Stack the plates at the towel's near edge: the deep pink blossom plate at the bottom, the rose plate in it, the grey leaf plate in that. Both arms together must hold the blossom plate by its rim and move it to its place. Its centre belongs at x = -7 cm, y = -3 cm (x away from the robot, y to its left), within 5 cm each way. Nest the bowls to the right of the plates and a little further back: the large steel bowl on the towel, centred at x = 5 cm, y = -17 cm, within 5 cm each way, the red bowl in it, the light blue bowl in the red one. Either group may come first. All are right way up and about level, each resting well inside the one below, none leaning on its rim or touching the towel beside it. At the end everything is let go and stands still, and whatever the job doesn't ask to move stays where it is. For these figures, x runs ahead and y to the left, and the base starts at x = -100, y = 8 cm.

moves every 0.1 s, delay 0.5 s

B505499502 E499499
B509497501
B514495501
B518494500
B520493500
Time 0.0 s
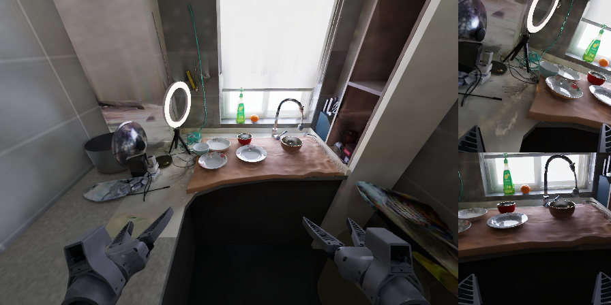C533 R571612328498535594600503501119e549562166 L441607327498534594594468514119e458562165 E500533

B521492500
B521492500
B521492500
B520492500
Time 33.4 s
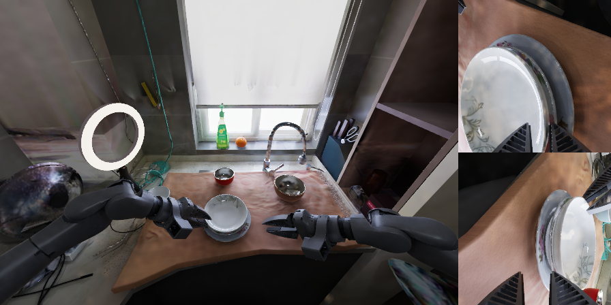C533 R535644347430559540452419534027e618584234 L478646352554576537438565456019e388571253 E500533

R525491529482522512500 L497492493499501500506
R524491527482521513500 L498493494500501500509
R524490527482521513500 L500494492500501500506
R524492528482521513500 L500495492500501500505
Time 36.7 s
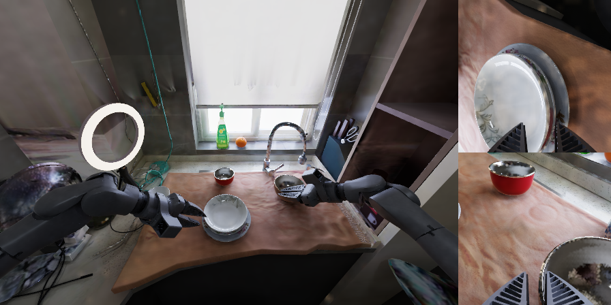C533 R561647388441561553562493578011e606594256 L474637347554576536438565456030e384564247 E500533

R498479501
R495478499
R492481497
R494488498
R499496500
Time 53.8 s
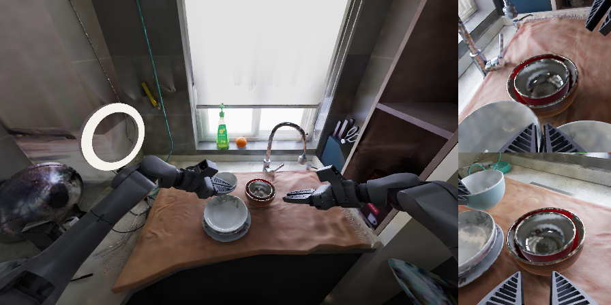C533 R559633369435560547568518571028e606595248 L506627377569560541533525409008e404583273 E500533

L531519506501504499494
L516527503
L507525502
L502520501
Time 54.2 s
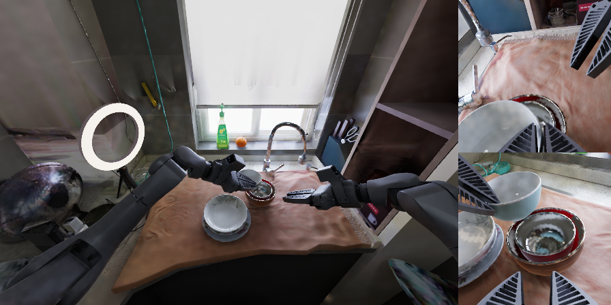C533 R559633369435560547568518571028e606595248 L530625378573560532522523405008e416583287 E500533

L501515500
L500507501
L500504500
L501501501500500501514
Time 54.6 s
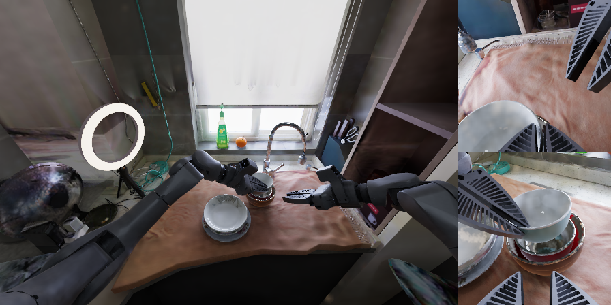C533 R559633369435560547568518571028e606595248 L541632379575559529518523404008e423584292 E500533

L500501502500500501514
L499500503501500500512
L499501502
hold
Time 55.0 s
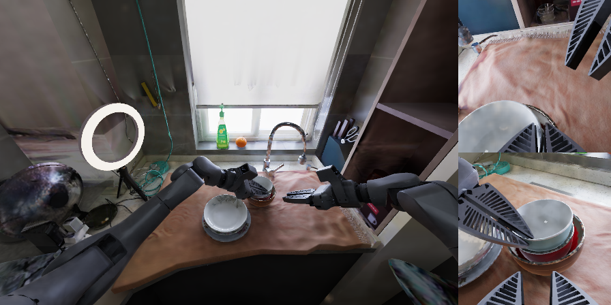C533 R559633369435560547568518571028e606595248 L541637380575559529518523404008e424585291 E500533

hold
hold
hold
L496490500
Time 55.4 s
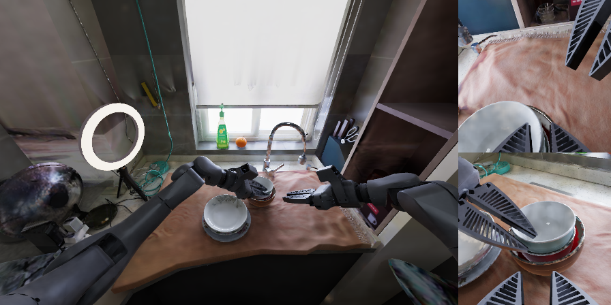C533 R559633369435560547568518571028e606595248 L541637380575559529518523404019e424585291 E500533

L493479498
L485469494499500501518
L479463491499500500518
L475471491500500500527
L474484489500500500519
L468496484499500500525
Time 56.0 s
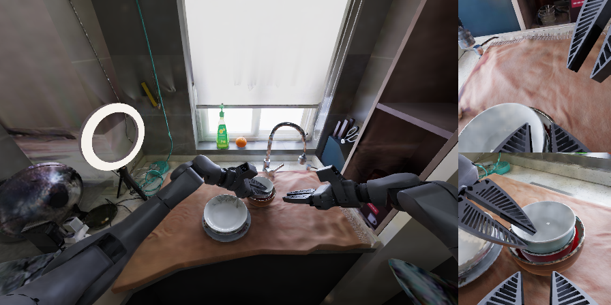C533 R559633369435560547568518571028e606595248 L540634380575559529518524405019e423584291 E500533

L463502482498500500517
L470508484498501501512
L479509487499501501505
L491505492
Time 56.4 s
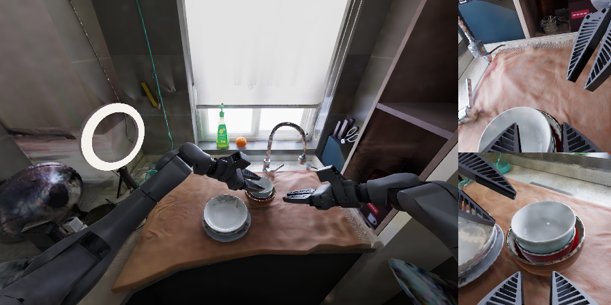C533 R559633369435560547568518571028e606595248 L532622378575559530518525405047e416582289 E500533

L499502494e494496497
L502499496e496496500
L501498499
L502498499
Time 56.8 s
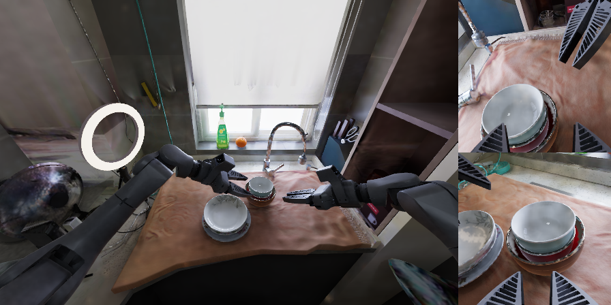C533 R559633369435560547568518571028e606595248 L519622373574560530519524405069e408582282 E500533

L502498499
L502498499
L502499499
hold
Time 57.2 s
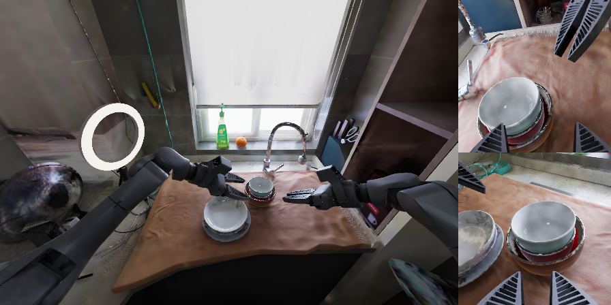C533 R559633369435560547568518571028e606595248 L517624372574560529518523405070e406581280 E500533

hold
hold
hold
hold
hold
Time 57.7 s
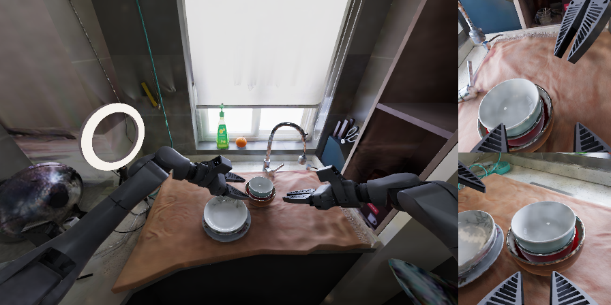C533 R559633369435560547568518571029e606595248 L518623372575560529518523404070e406581280 E500533

hold
hold
hold
hold
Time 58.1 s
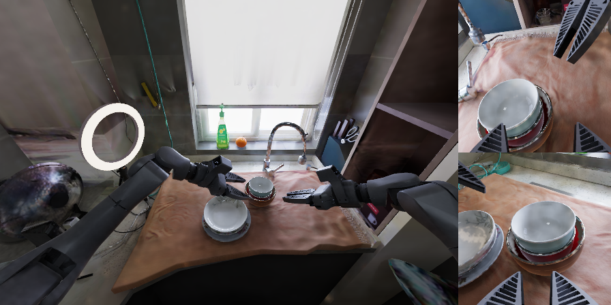C533 R559633369435560547568518571029e606595248 L518623372575560529518523404070e406581280 E500533

hold
hold
hold
hold
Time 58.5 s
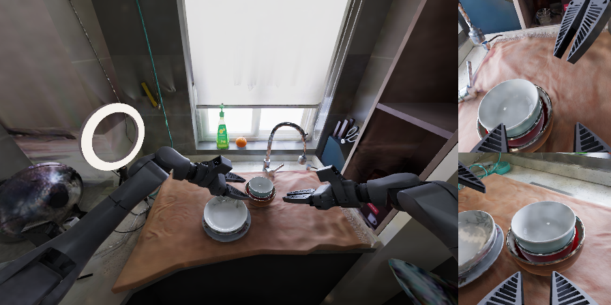C533 R559633369435560547568518571029e606595248 L518623372575560529518523404070e406581280 E500533

done
